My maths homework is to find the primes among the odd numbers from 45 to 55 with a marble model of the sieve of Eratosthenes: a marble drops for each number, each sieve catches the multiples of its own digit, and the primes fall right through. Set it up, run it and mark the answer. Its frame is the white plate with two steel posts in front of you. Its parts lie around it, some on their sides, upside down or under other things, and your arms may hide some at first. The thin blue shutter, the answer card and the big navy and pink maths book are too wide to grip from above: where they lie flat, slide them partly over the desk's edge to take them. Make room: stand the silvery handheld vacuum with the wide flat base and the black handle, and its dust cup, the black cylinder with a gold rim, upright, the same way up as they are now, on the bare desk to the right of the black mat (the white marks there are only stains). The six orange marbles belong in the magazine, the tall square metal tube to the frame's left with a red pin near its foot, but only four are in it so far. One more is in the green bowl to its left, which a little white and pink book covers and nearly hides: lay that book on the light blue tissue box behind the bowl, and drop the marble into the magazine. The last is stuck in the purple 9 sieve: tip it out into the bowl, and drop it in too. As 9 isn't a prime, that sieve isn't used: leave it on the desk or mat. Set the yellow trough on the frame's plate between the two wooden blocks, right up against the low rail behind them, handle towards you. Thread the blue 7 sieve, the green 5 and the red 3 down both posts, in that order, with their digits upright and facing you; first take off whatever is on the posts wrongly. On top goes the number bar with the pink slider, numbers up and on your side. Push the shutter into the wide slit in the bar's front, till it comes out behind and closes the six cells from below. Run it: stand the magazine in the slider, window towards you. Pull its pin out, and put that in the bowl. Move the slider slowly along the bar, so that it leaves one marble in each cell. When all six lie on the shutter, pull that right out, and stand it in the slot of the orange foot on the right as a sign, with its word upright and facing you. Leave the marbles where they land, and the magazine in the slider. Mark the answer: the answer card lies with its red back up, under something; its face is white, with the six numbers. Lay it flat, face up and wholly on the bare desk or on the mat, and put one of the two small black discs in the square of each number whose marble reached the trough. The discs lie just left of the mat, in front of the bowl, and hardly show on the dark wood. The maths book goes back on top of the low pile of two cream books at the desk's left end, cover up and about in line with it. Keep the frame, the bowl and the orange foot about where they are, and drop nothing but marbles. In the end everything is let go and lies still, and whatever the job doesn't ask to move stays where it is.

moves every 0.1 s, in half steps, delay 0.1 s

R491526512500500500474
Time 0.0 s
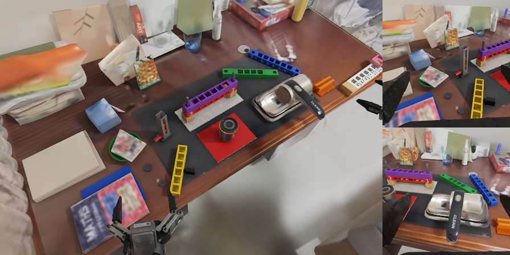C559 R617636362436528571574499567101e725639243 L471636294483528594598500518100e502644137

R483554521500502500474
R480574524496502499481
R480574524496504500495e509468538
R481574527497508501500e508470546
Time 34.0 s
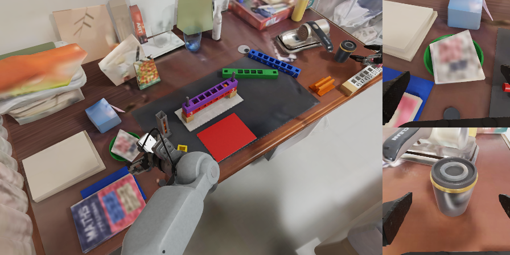C559 R671686456447542573581499559099e699621319 L450682341435560547558499582100e461612227

L494512510498494499500e510480530
L491506512499496502500
L492508510500494500500
L494512510
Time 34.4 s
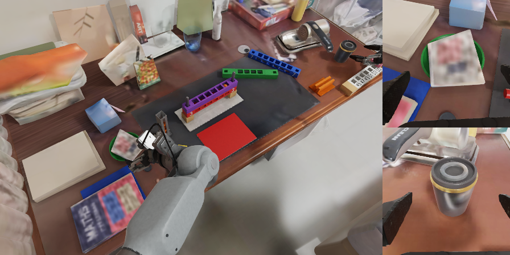C559 R671686456447542573581499559099e699621319 L449685343433561543554499584100e462611232

L495512509498496499500
L498506506e508486518
Le506486511
L497496501
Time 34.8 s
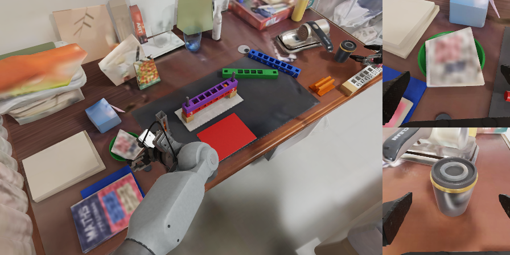C559 R671686456447542573581499559099e699621319 L449687344433562541552499585100e463610235

hold
hold
L484512509
L472524517
L469530514499498502500
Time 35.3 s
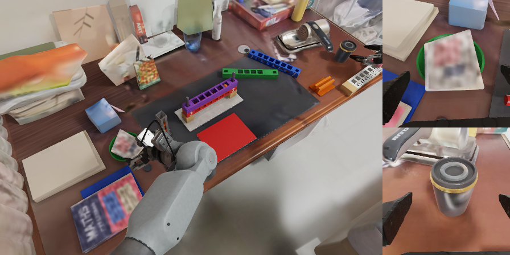C559 R671686456447542573581499559099e699621319 L447687346433561542552499585100e464610236

L475526510
L484516507
L487512506e505494510
L488512508e504494512
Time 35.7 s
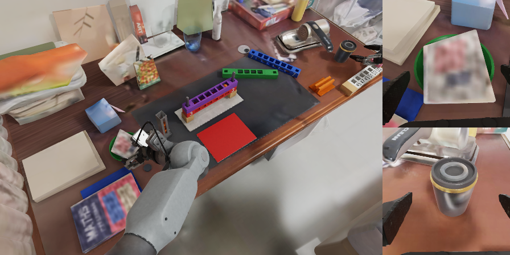C559 R671686456447542573581499559099e699621319 L443692348432561541552500586100e464612238

L486510508
L487510506
L492512505
L492512505
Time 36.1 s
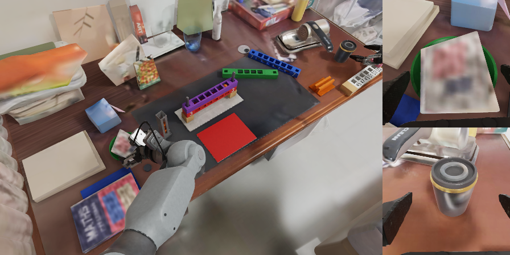C559 R671686456447542573581499559099e699621319 L440693349432561541552500586100e464611239

L492510503
L496508500500498500460
L500506500500498500460
L502504501500500500460
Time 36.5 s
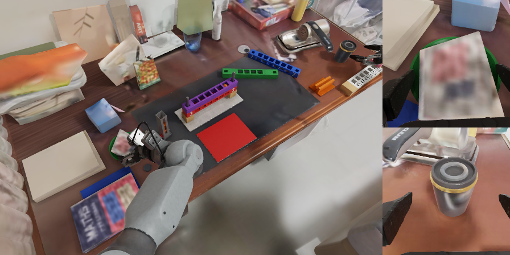C559 R671686456447542573581499559099e699621319 L439694350432561541551499586088e465612240

L501504498498500499460
L501504498498500499460
L501504498500500500460
hold
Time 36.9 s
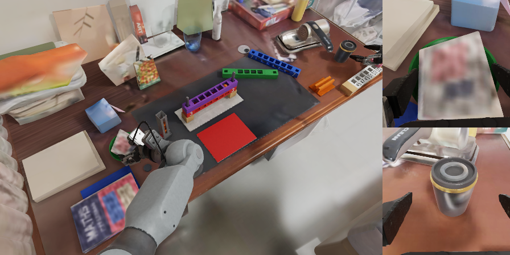C559 R671686456447542573581499559099e699621319 L439694350432561541551500586084e465612240

hold
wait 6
L499476502
L496450505
L478442530502506501490
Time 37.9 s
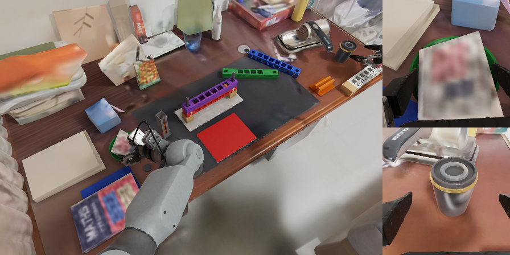C559 R671686456447542573581499559099e699621319 L439693349432561540552501586084e465611240

L460450553503510503490
L447464554502510505490
L446470561504508506490
L446476561504508506490
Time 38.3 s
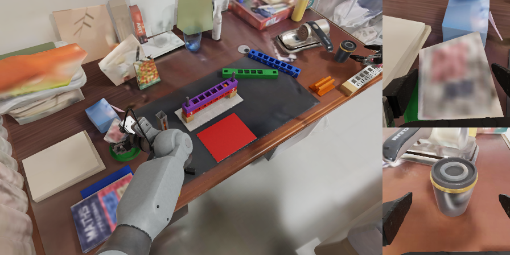C559 R671686456447542573581499559099e699621319 L433687358435560546558501581084e465609241

L446482561502508505490
L443484557502506505490
L443486559502506507490
L443490557502506507490
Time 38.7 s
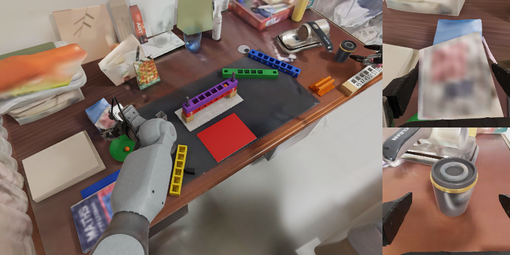C559 R671686456447542573581499559099e699621319 L424685370436558551564502577084e467611246

L448494551502506505490
L454496542502506505490
L461498534500504504490
L469498529500504504490
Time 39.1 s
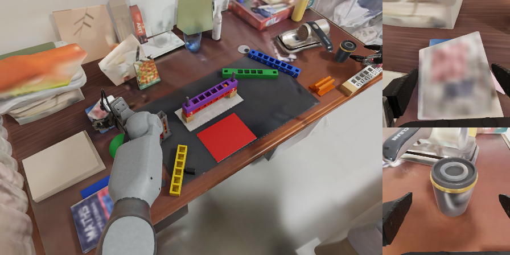C559 R671686456447542573581499559099e699621319 L416686380438556554568504573084e470613252

L475494525
L478494517503502503490
L487498512
L492502505
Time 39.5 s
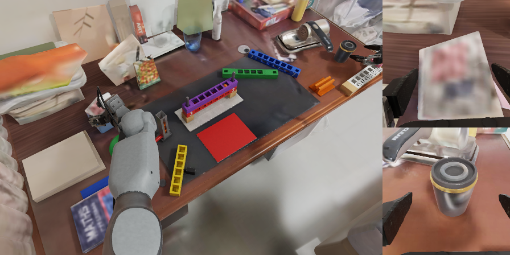C559 R671686456447542573581499559099e699621319 L412687384438555556570505572084e472616256

L499506504
L498504506
L498506506
L499500504
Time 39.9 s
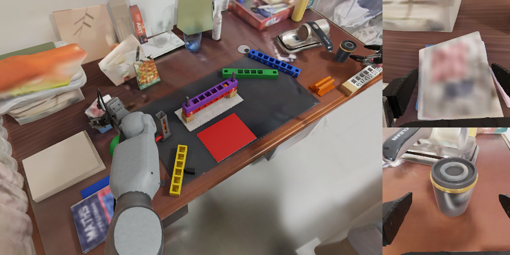C559 R671686456447542573581499559099e699621319 L412689384438555556569505572084e472617256

L499498502500500500517
L499498502500500500517
L499496502500500500515
L499492504500500500505
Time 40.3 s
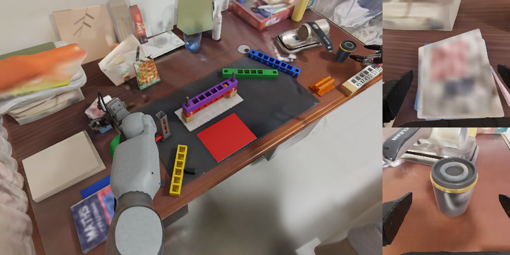C559 R671686456447542573581499559099e699621319 L412690384438555556570505572097e473618257

L499490504
L498490506
L498488506
L498490506
L499490504
L499490504
L499490504
L499490504
L499490504
L499492504
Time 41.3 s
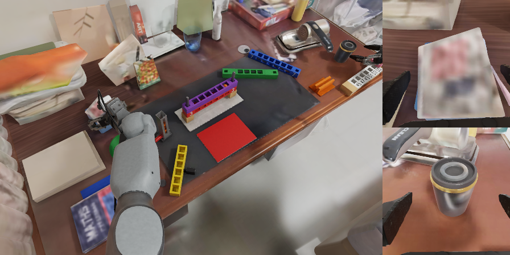C559 R671686456447542573581499559099e699621319 L412690384438555556570505572100e473618257

L499494504
L499496502
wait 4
L524478482
L548458459
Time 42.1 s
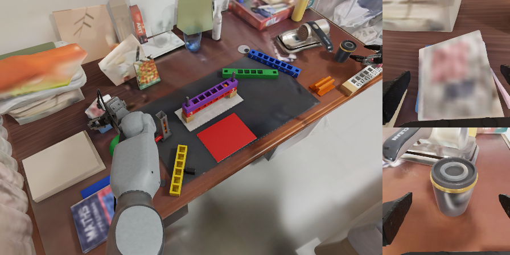C559 R671686456447542573581499559099e699621319 L412689383438555556569505572100e472616255

L556464449497510497460
L557486447492518493460
L535498454491514495460
L535504454491518495468
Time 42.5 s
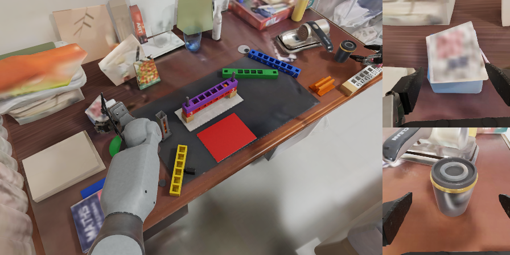C559 R671686456447542573581499559099e699621319 L421684374443558558574505568066e466610243

L541510445488524493480
L527510446490518494490
L530508451490520492500
L537510444488526491500
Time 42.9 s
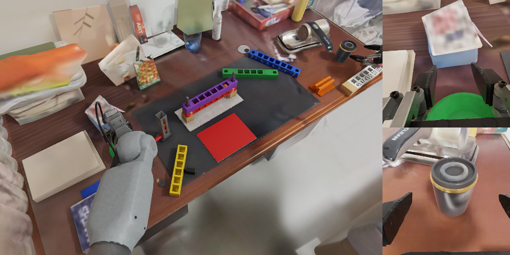C559 R671686456447542573581499559099e699621319 L428685364455565561583506556041e463606231

L525508447492520493500
L528508451492520493500
L532510450492522493500
L523508451494518493500
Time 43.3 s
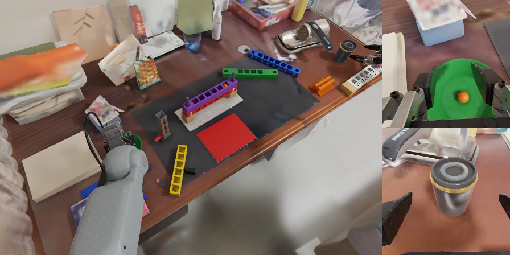C559 R671686456447542573581499559099e699621319 L434687354469571563591504541041e461605219

L515506472495510496500
L513504477496510499500
L516504476497512497500
L511508472497510497500
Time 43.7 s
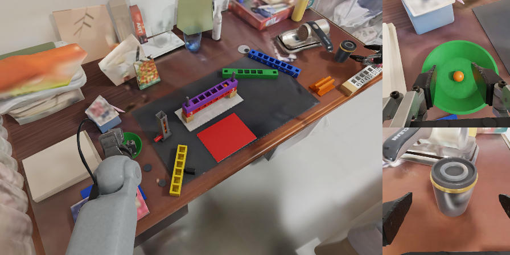C559 R671686456447542573581499559099e699621319 L438688348477574563595502532041e460605212

L509504478496508499500
L509504482496506499500e504482491
L508502486499506497500e505478493
L506504485498506499500
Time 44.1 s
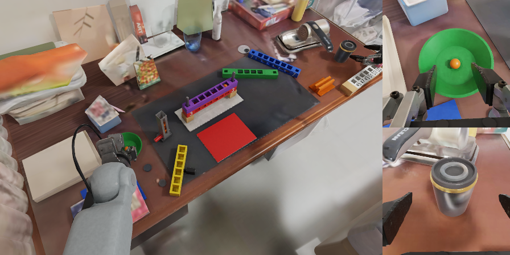C559 R671686456447542573581499559099e699621319 L440689344482576563596500527041e460604208

L506504485498506499500
L508506486
L502504490
L500504496e503486503
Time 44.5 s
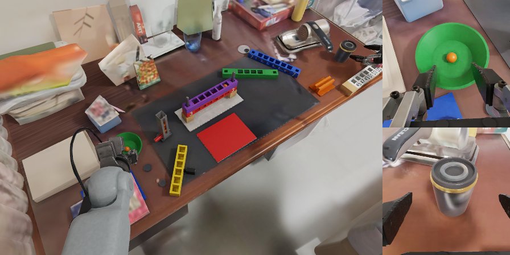C559 R671686456447542573581499559099e699621319 L442689341485576563597500524041e461602207

L499502497e504484506
hold
hold
hold
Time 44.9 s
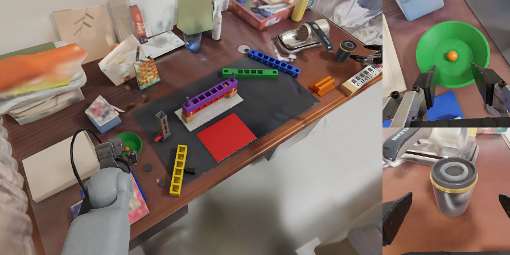C559 R671686456447542573581499559099e699621319 L441689341485576563597500524041e461601207

hold
L497518514
L494534526
L491540524
L488532519
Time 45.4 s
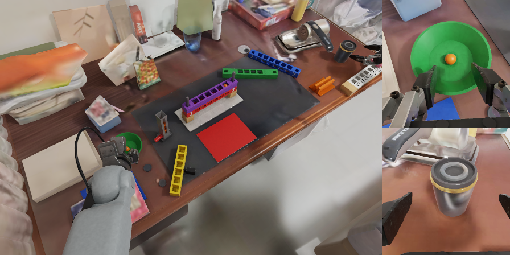C559 R671686456447542573581499559099e699621319 L441693344485576563597500523041e461601211

L490518513
L491514512e503492525
L493514512e505492526
L493514508
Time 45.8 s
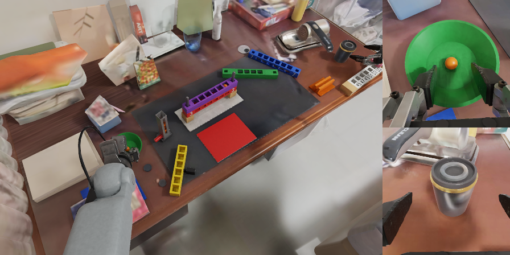C559 R671686456447542573581499559099e699621319 L441697347485576563597499523041e461601217

L493514508
L495514509
L493514508
L495512509
